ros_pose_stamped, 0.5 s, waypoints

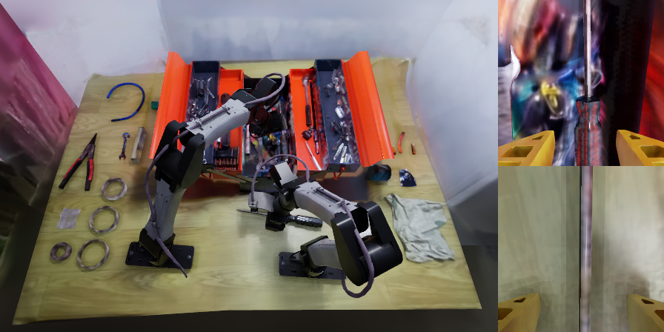R 152 -102 18, 2 29 -96, 100 -9 -1, 57. L 421 -100 127, 33 -41 -85, 8 -89 46, 41. Camera -182 -37 913, 50 2 -87, 6 -100 2
right_pose: {position: {x: 0.1516, y: -0.1023, z: 0.0178}, orientation: {x: -0.732, y: -0.666, z: -0.104, w: 0.102}}
right_gripper: {position: 0.0571}
left_pose: {position: {x: 0.4214, y: -0.0997, z: 0.1268}, orientation: {x: 0.959, y: 0.079, z: 0.151, w: 0.226}}
left_gripper: {position: 0.0405}

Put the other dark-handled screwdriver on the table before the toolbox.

right_pose: {position: {x: 0.1572, y: -0.0980, z: 0.0417}, orientation: {x: -0.727, y: -0.670, z: -0.104, w: 0.103}}
right_gripper: {position: 0.0578}
left_pose: {position: {x: 0.4363, y: -0.1051, z: 0.1163}, orientation: {x: 0.960, y: 0.080, z: 0.149, w: 0.223}}
left_gripper: {position: 0.0225}
